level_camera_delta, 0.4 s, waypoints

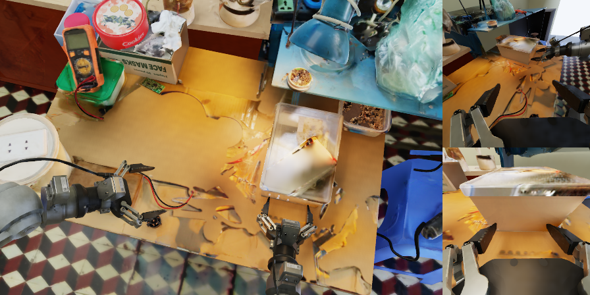R 173 958 241, 19 38 91, 98 0 -20, 100. L -137 830 238, 82 50 27, 31 0 -95, 100. Camera 992, 0 93 38, 100 0 0

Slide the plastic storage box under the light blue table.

R500502512500500500501 L498499500500500500500
